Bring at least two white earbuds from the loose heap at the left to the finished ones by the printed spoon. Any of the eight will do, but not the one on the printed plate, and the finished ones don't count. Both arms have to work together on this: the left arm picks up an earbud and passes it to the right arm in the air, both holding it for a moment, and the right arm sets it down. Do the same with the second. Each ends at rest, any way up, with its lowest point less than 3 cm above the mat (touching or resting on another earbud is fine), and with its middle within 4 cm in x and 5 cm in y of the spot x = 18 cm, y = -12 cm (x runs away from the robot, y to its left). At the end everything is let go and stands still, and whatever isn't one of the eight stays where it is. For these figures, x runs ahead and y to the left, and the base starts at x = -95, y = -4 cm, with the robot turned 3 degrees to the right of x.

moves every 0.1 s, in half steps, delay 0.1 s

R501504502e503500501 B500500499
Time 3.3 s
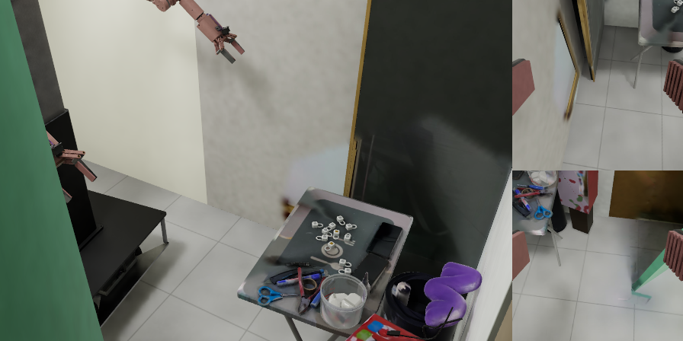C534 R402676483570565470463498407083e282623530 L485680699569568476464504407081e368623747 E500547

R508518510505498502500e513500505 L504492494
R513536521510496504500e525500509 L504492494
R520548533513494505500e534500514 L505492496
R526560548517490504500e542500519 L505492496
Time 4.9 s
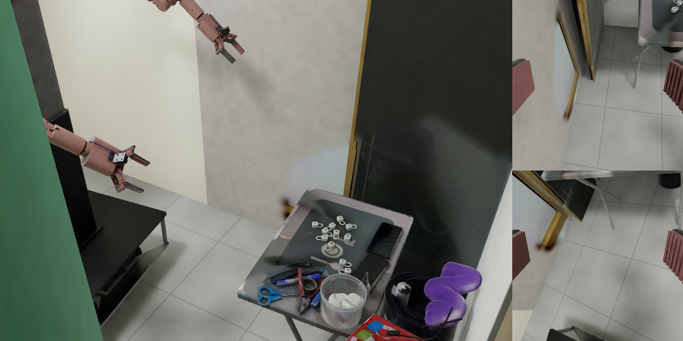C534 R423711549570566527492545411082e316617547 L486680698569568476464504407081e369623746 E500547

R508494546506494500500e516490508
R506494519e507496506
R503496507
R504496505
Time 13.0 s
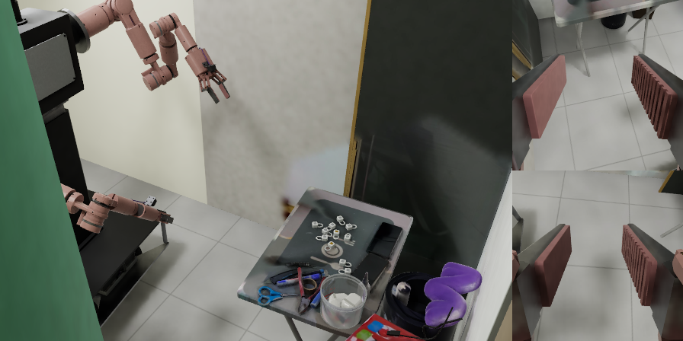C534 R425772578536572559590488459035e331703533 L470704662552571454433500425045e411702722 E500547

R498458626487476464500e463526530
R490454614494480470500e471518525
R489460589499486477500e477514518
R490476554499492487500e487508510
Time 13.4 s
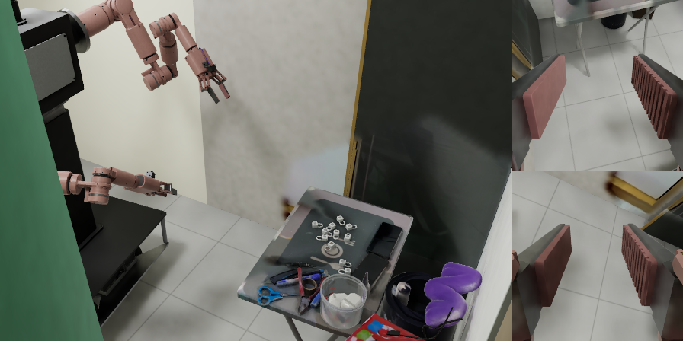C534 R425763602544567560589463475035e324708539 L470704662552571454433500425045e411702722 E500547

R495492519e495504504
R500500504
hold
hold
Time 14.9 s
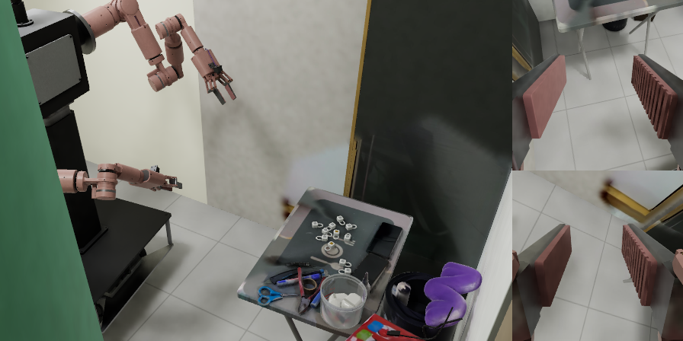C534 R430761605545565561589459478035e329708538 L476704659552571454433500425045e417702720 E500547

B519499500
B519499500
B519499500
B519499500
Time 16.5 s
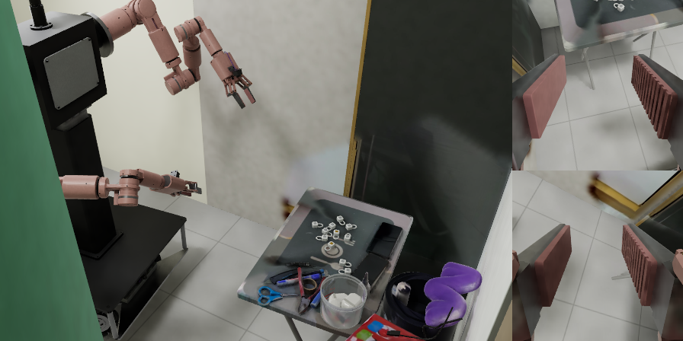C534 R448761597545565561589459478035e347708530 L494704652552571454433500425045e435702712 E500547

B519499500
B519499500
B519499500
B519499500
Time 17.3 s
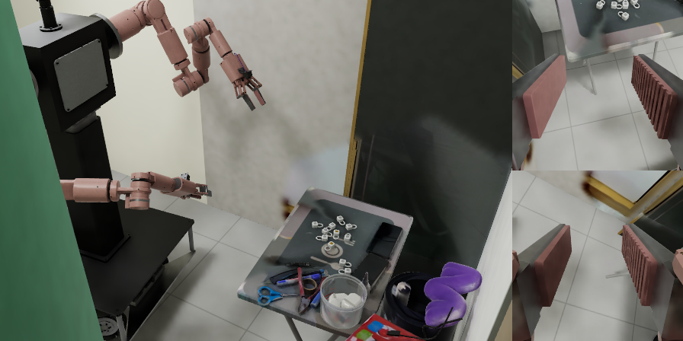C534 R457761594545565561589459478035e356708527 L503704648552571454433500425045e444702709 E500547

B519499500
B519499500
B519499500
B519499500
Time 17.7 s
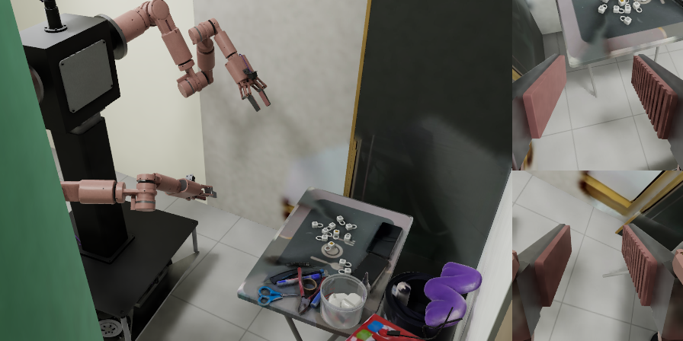C534 R461761592545565561589459478035e360708525 L508704646552571454433500425045e448702707 E500547

B519499500
B519499500
B519499500
B519499500
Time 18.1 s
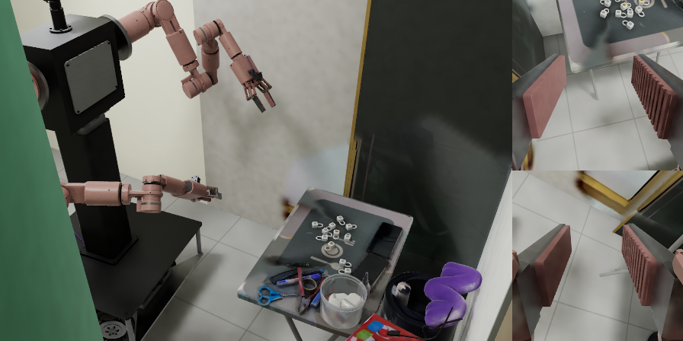C534 R466761590545565561589459478035e365708523 L512704644552571454433500425045e453702705 E500547

B519499500
B519499500
B519499500
B519499500
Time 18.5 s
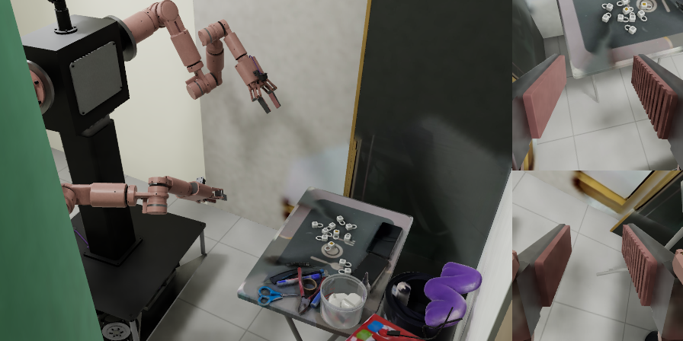C534 R470761588545565561589459478035e369708521 L517704642552571454433500425045e457702703 E500547

B519498500
B519498500
B519498500
B519499500
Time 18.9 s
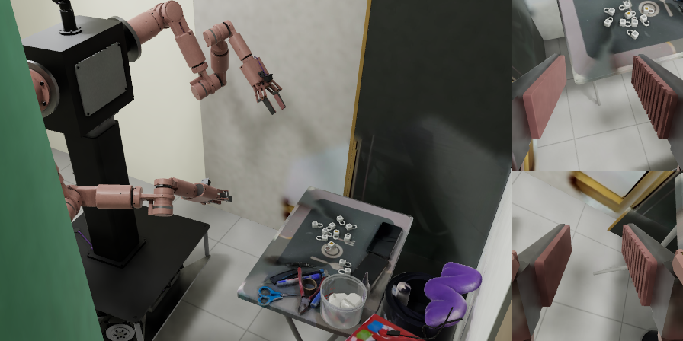C534 R475761586545565561589459478035e374708519 L521704640552571454433500425045e462702701 E500547

B520499500
B519499500
B519499500
B519499500
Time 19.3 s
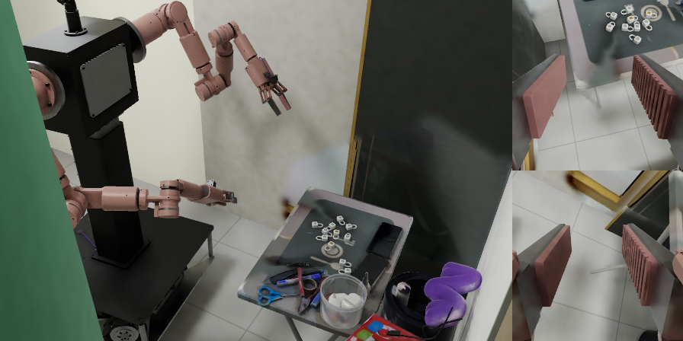C534 R479761584545565561589459478035e378708517 L526704638552571454433500425045e466702699 E500547

B519499500
B519499500
B519499500
B519499500
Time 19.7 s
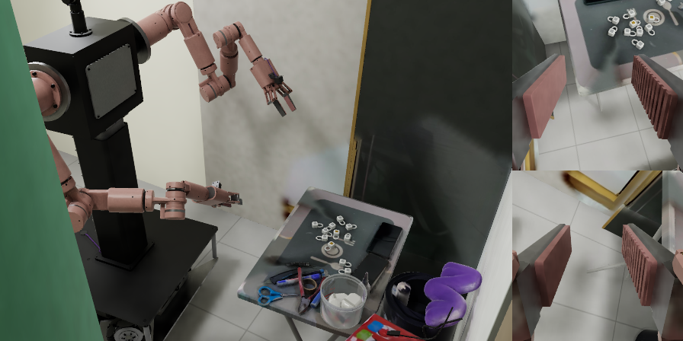C534 R484761582545565561589459478035e383708515 L530704637552571454433500425045e471702697 E500547

B519499500
B519499500
B519499500
B519499500
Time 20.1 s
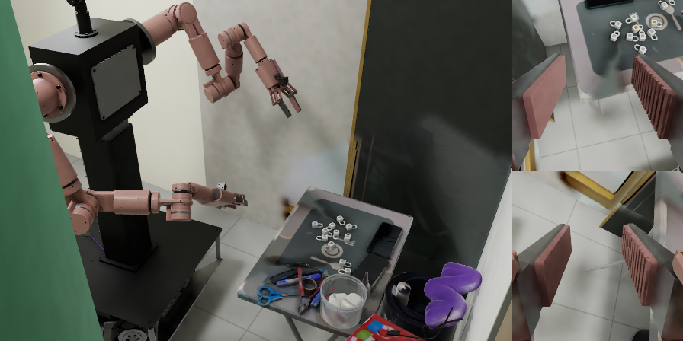C534 R488761580545565561589459478035e387708514 L534704635552571454433500425045e475702696 E500547

B519499500
B519499500
B519499500
B519499500
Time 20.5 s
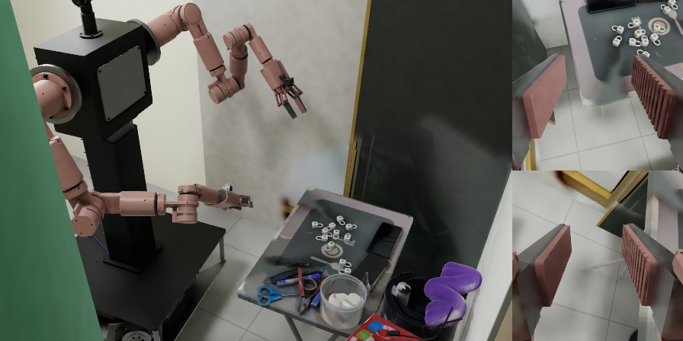C534 R493761578545565561589459478035e392708512 L539704633552571454433500425045e480702694 E500547

B519499500
B519499500
B519499500
B519499500
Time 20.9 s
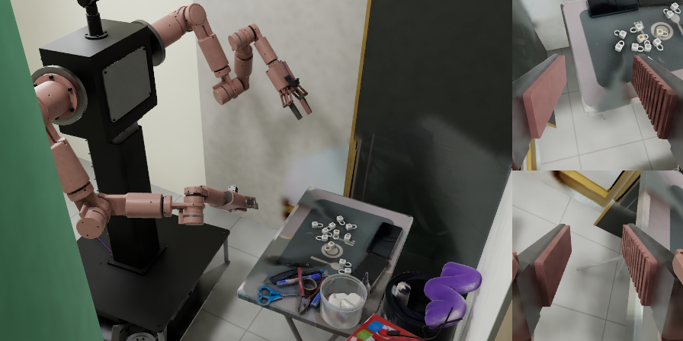C534 R497761577545565561589459478035e396708510 L543704631552571454433500425045e484702692 E500547

B519499500
B519499500
B519499500
B519499500
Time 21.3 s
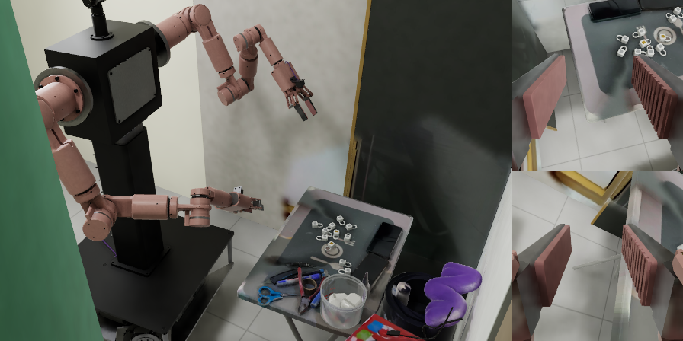C534 R502761575545565561589459478035e401708508 L548704629552571454433500425045e489702690 E500547

B519499500
B519499500
B520499500
B520499500
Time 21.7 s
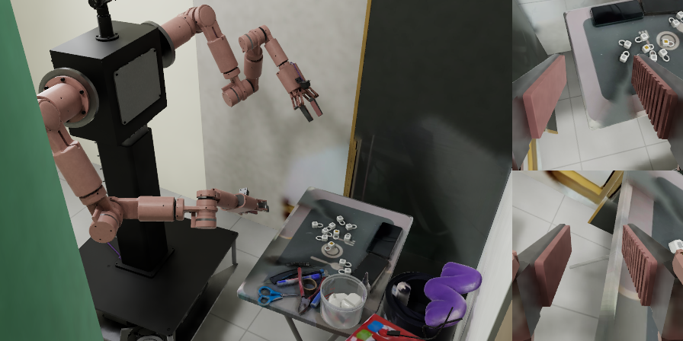C534 R506761573545565561589459478035e405708506 L552704627552571454433500425045e493702688 E500547

B520499500
B519499500
B519499500
B519499500
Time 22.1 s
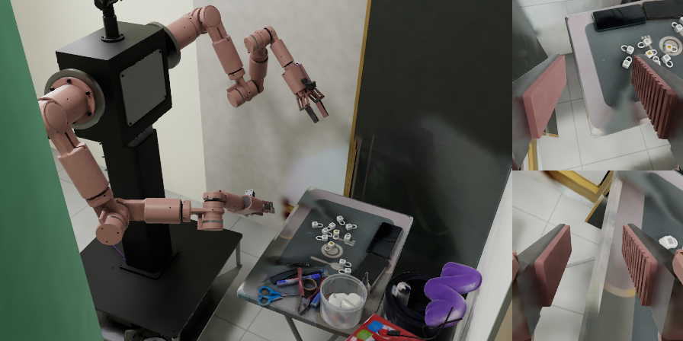C534 R511761571545565561589459478035e410708504 L557704625552571454433500425045e498702686 E500547

B519499500
B519498500
B519498500
B519499500
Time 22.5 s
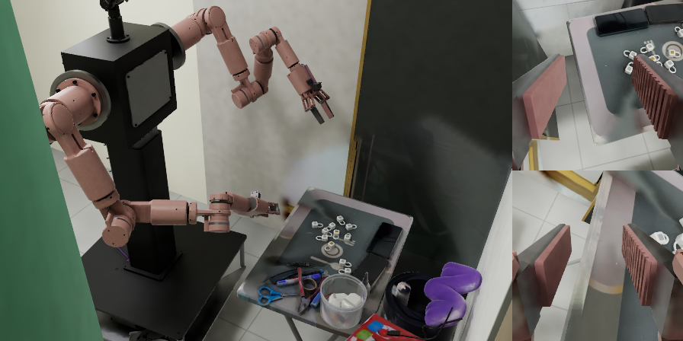C534 R515761569545565561589459478035e414708502 L561704624552571454433500425045e502702684 E500547

B519499500
B519499500
B519499500
B519499500
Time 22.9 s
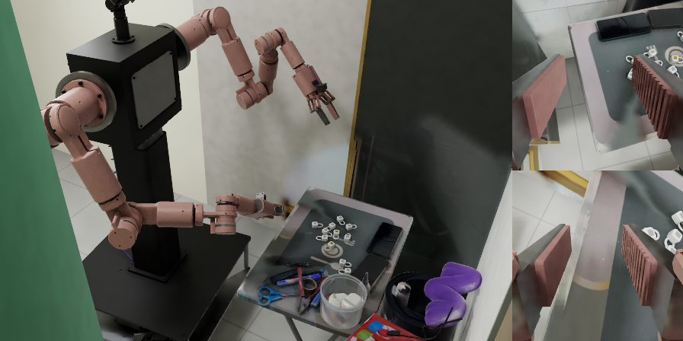C534 R519761567545565561589459478035e419708500 L566704622552571454433500425045e507702682 E500547

B519499500
B519499500
B519499500
B519499500
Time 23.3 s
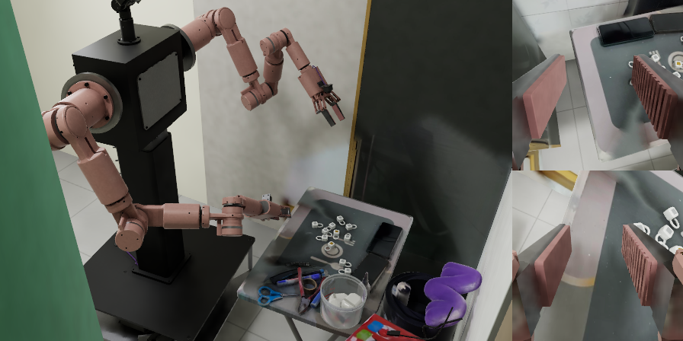C534 R525761565545565561589459478035e424708498 L571704619552571454433500425045e512702680 E500547

B519499500
B519499500
B519499500
B519499500
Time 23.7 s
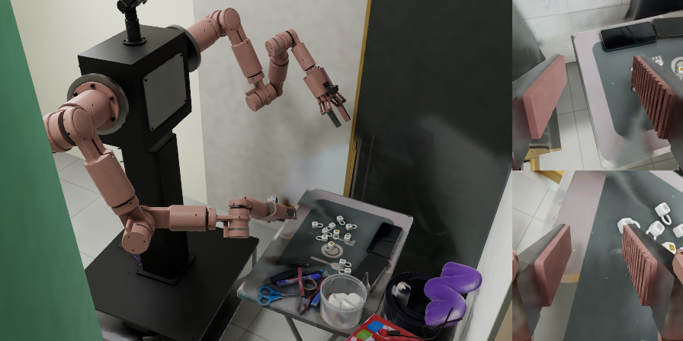C534 R528761563545565561589459478035e428708497 L575704618552571454433500425045e516702679 E500547

B519499500
B519499500
B519499500
B519499500
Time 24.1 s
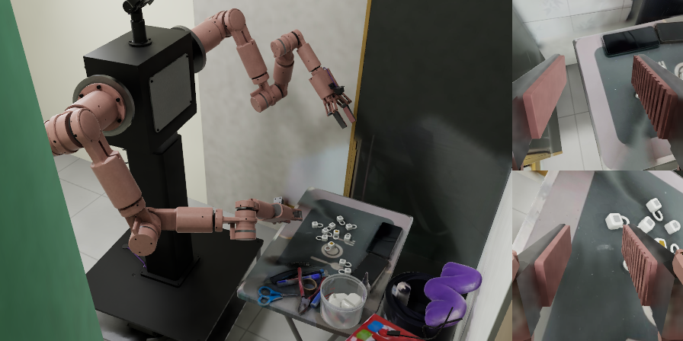C534 R533761562545565561589459478035e432708495 L579704616552571454433500425045e520702677 E500547

B519499500
B519499500
B519499500
B519499500
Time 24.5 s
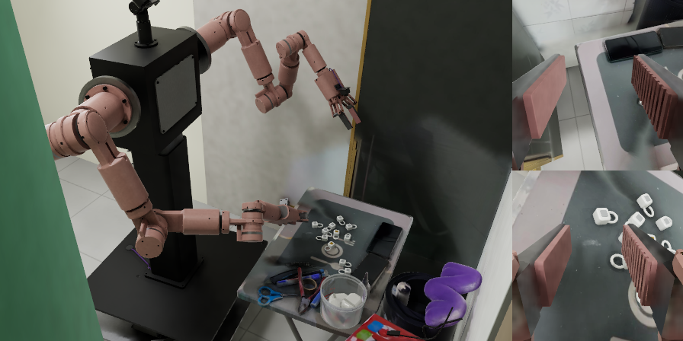C534 R537761560545565561589459478035e436708493 L584704614552571454433500425045e525702675 E500547

B519499500
B519499500
B519499500
B519499500
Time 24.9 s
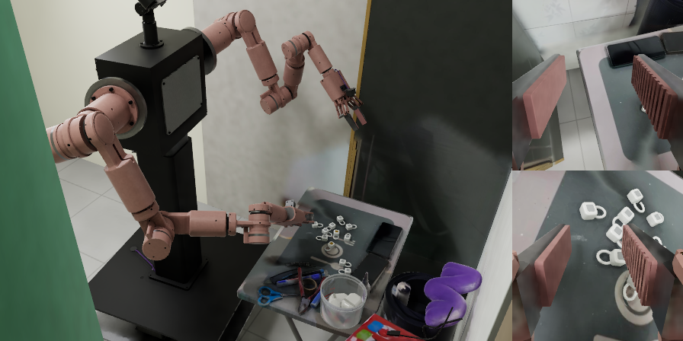C534 R542761558545565561589459478035e441708491 L588704612552571454433500425045e529702673 E500547

B519499500
B519498500
B519498500
B519499500
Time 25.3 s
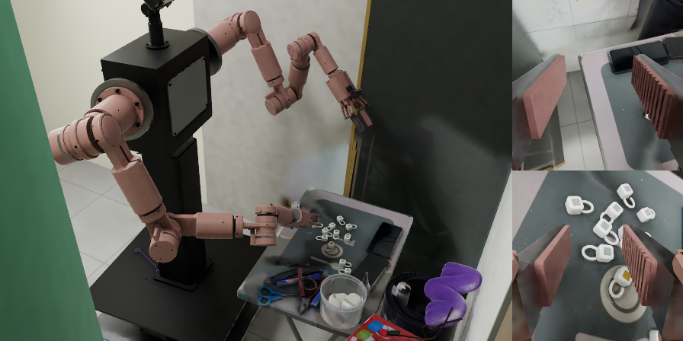C534 R546761556545565561589459478035e445708489 L593704610552571454433500425045e533702671 E500547

B519499500
B519499500
B519499500
B519499500
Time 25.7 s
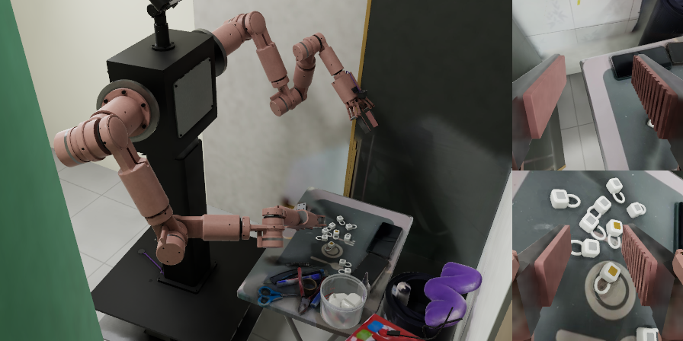C534 R551761554545565561589459478035e450708487 L597704608552571454433500425045e538702669 E500547

B519499500
B519499500
B519499500
B519499500
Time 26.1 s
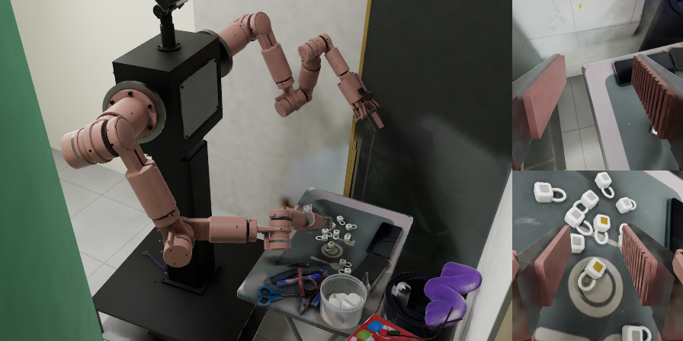C534 R555761552545565561589459478035e454708485 L602704607552571454433500425045e542702667 E500547

B519499500
B519499500
B519499500
B519499500
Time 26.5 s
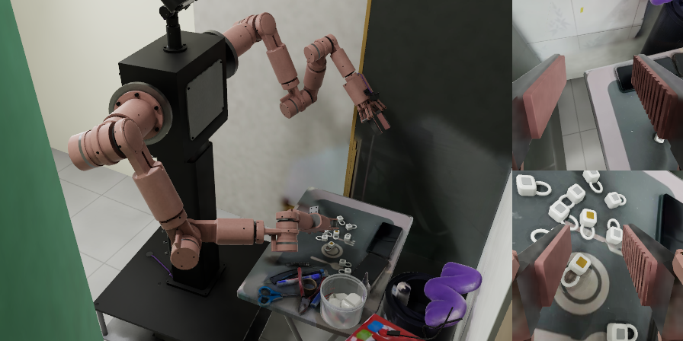C534 R560761550545565561589459478035e459708484 L606704605552571454433500425045e547702665 E500547

B519499500
B519499500
B519499500
B519499500
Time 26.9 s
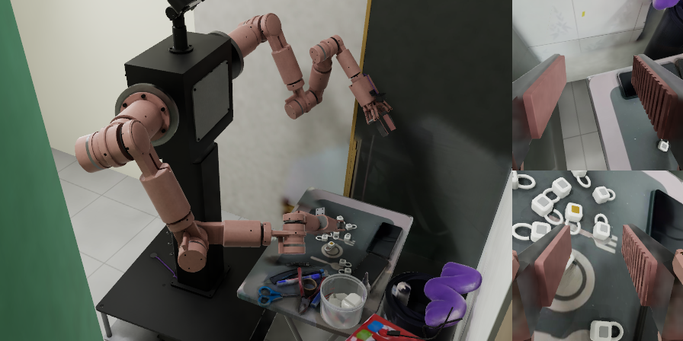C534 R564761548545565561589459478035e463708482 L610704603552571454433500425045e551702664 E500547

B519499500
B514499500
B509499500
B505499500
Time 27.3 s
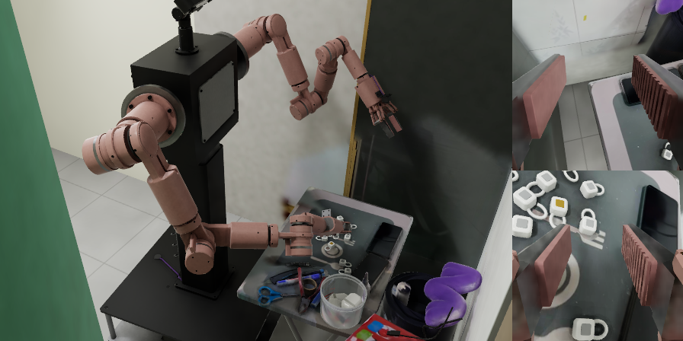C534 R568761547545565561589459478035e467708480 L615704601552571454433500425045e555702662 E500547

hold
hold
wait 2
L498508496e497504499
L493528492501496508500e491508495
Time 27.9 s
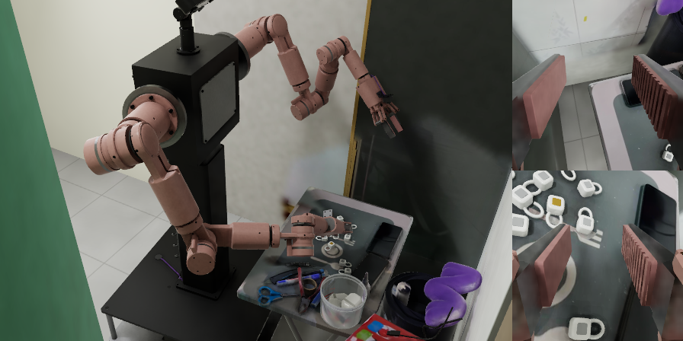C534 R569761546545565561589459478035e468708480 L615704601553571454434500425045e556702661 E500547

L479556487502490516500e485512489
L468578479505484522500e476516484
L455600473507480527500e468520479
L441612472508478531500e461522473
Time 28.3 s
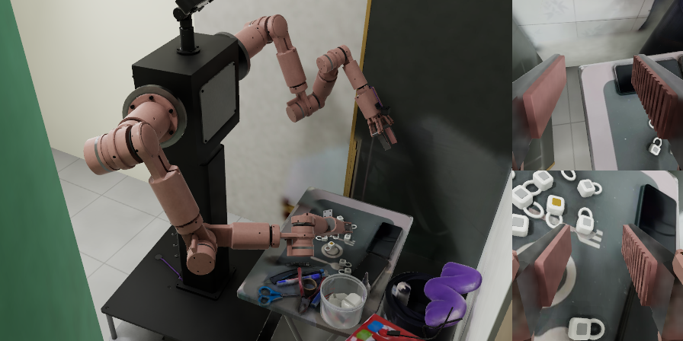C534 R569761547545565561589459478035e468708480 L610716598547579460442494419045e552705659 E500547

L428620471512474530500e453524469
L415622472514472529500e448524467
L403620473515472526500e441522468
L396612473516470519500e438520465
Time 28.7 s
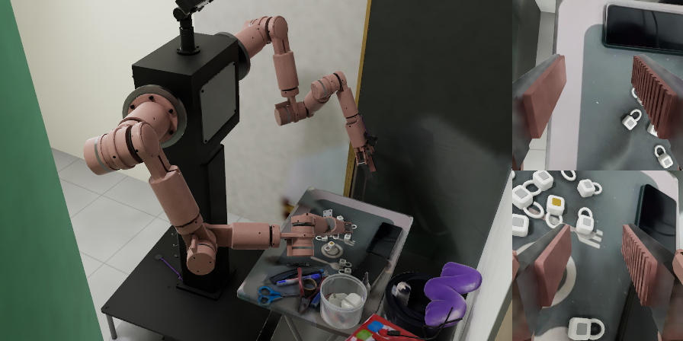C534 R569761547545565561589459478035e468708480 L592744591534592479465491407045e540710652 E500547

L393600475516470513500e436516465
L393586475514474507500e434512466
L395570476512476504500e434508464
L401554475510476498500e436504465
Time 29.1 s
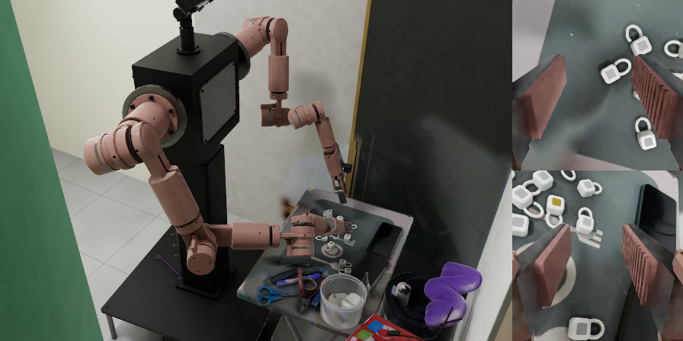C534 R569761547545565561589459478035e468708480 L573761587531595494484499401045e529712645 E500547

L409538472506480493500e441500468
L420526472503484492500e447496470
L430516472501484491500e452494472
L442506474498486490500e458494476
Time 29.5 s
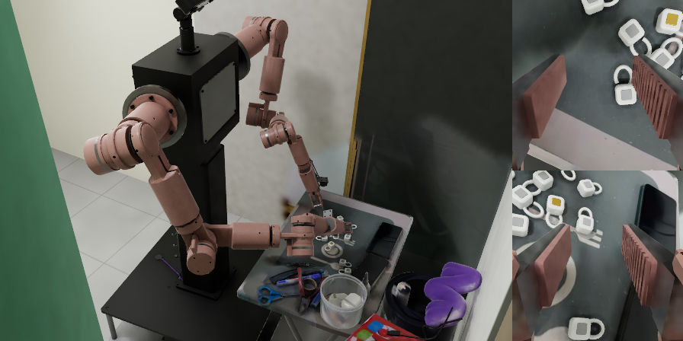C534 R569761546545565561589459478035e468708480 L555768581536593503500503400045e517712639 E500547

L454502478498490490500e466494481
L467500483497494493500e478496488
L483498490e486498493
L494500496e494500496
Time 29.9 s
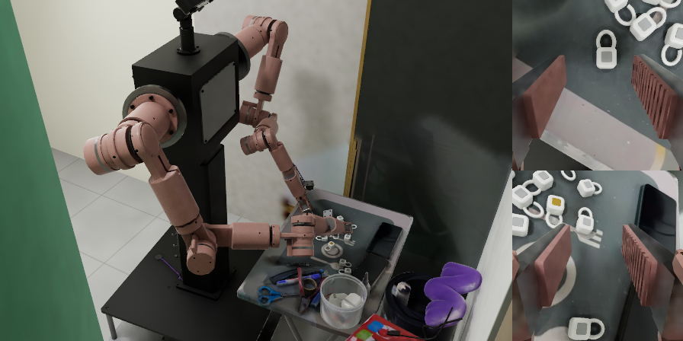C534 R569761546545565561589459478035e468708480 L547768577542591504507501400045e511711635 E500547

hold
hold
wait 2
L502510499500498500491
L506516498500498500491
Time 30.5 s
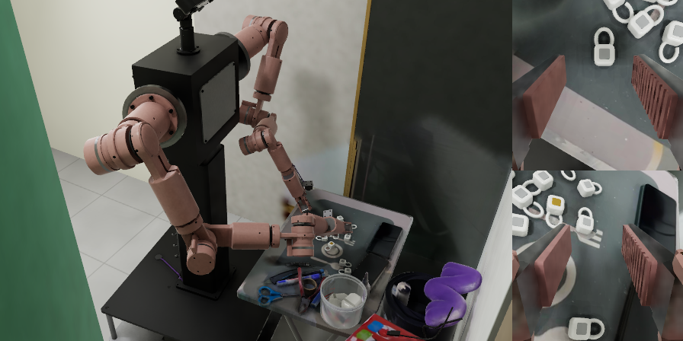C534 R569761546545565561589459478035e468708480 L547769577542591504507501400044e510711635 E500547

L506516498500500500493
L506514498
L506514500
L504512500
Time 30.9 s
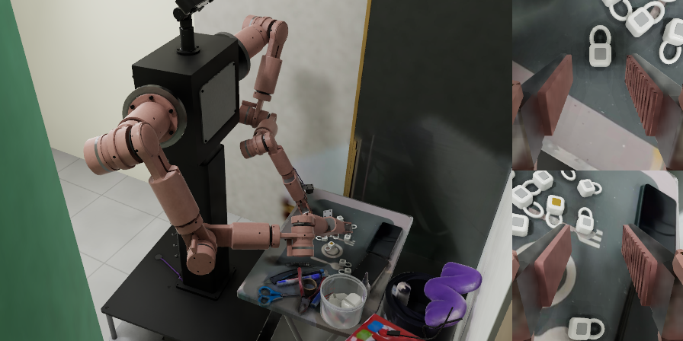C534 R569761546545565561589459478035e468708480 L547771576542591503507500400037e510711635 E500547

L504510498
L504510498
L504510500e515500500
L504510500e515500500
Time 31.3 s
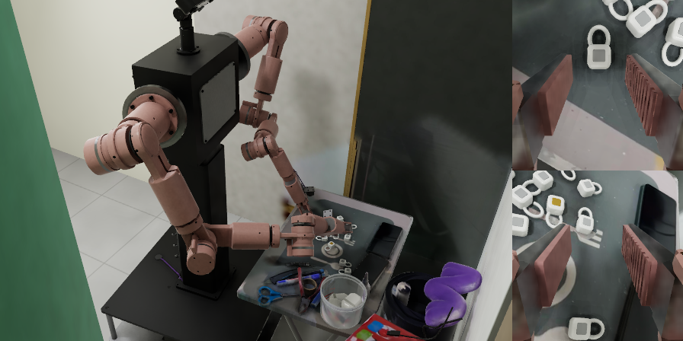C534 R569761546545565561589459478035e468708480 L548774576542591503508500400037e511711636 E500547

L506506500
L503506501
L503508501
L503506501
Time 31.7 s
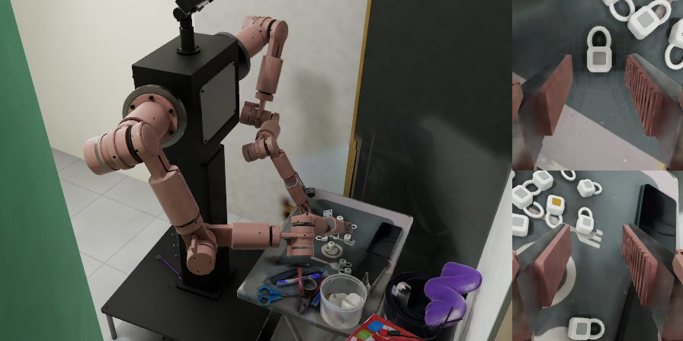C534 R569761546545565561589459478035e468708480 L549775576542591503507500400037e513711636 E500547

L503506501
L502506499
L502506499
L503504501
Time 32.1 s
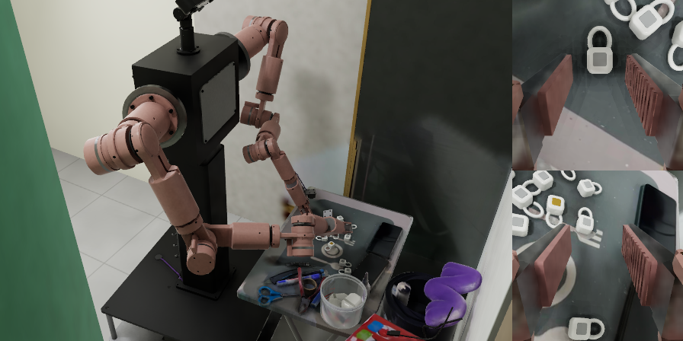C534 R569761546545565561589459478035e468708480 L549776576542591503507500400037e513711636 E500547

L503504501
L502506499
L502504499
L503504501
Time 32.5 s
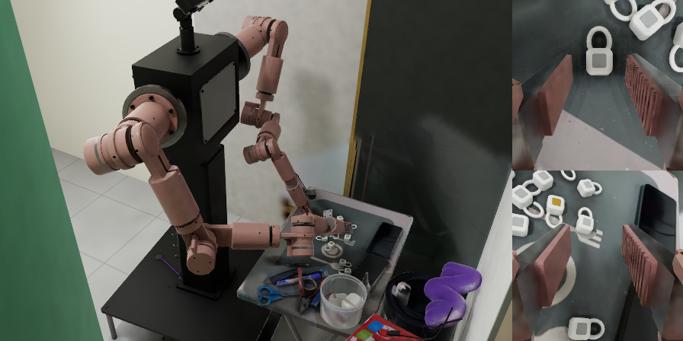C534 R569761546545565561589459478035e468708480 L550777576542591503507500400037e513711636 E500547

L503504501
L502504499
hold
L500504500
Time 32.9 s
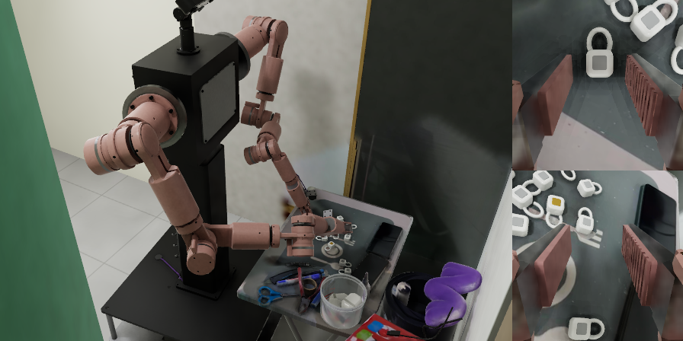C534 R569761546545565561589459478035e468708480 L550778576542591503507500400037e513711637 E500547

hold
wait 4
L501502502
L501504502
L500504500502500499476
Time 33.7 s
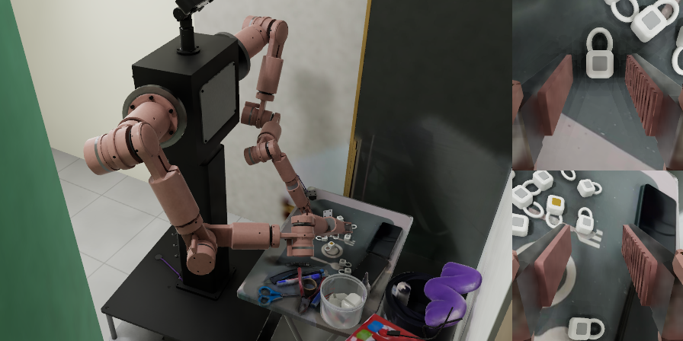C534 R569761546545565561589459478035e468708480 L550778576542591503507500400037e514711637 E500547

L502502499502500499476
L502500499500500500485
L500500500500500500495
L500502500500500500495
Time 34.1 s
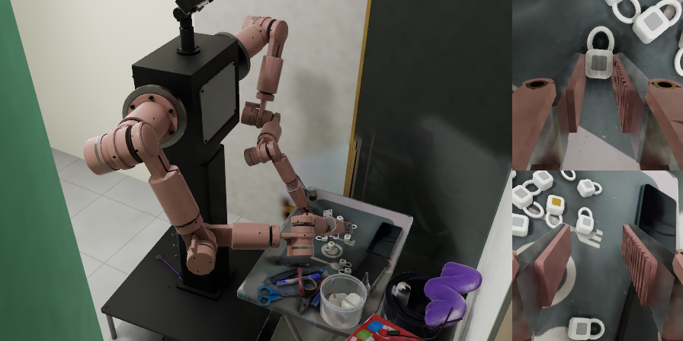C534 R569761546545565561589459478035e468708480 L551778576543590504508501400018e514711636 E500547

L500502500500500500495
L500494500500500500505
L500486500
L500480500
L500478500
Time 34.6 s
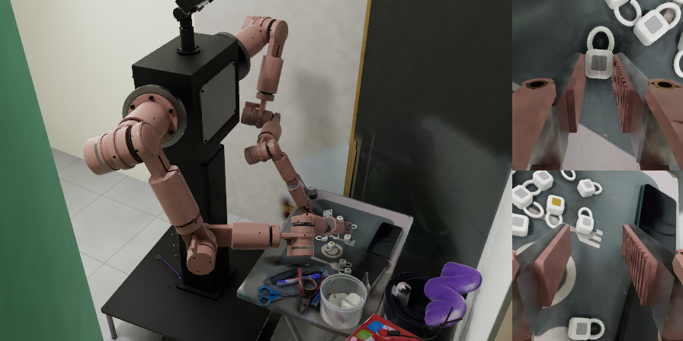C534 R569761546545565561589459478035e468708480 L551776577542591505508501400018e514711636 E500547

L499476498
L499476498
L499486498
hold
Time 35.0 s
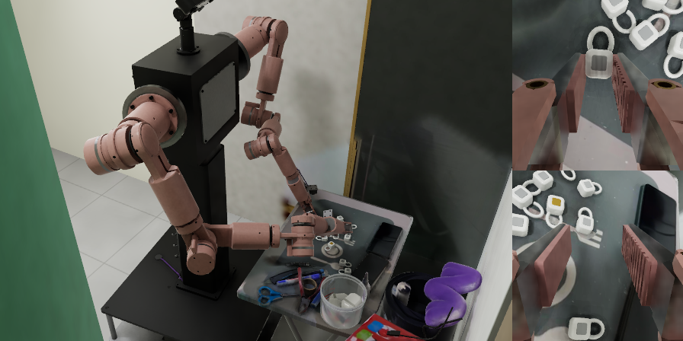C534 R569761546545565561589459478035e468708480 L550772576542591504508501400018e514710635 E500547

hold
hold
L509498494503516497500
L518494491506532493500
L521496489505536491500
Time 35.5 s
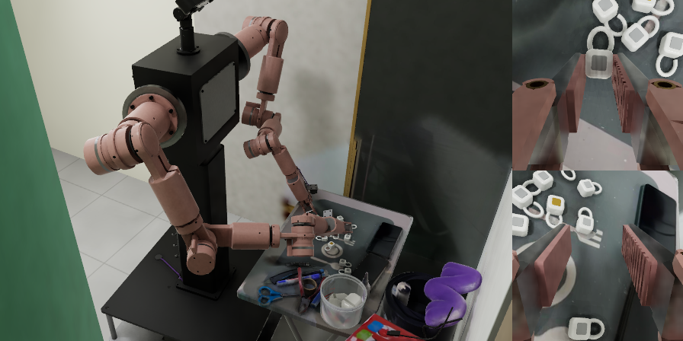C534 R569761546545565561589459478035e468708480 L551771575544590502499503400018e515711636 E500547

L521496489503534492500
L521498489505534491500
L521498489505536491500e507512523
L521498489506536493500e502514525
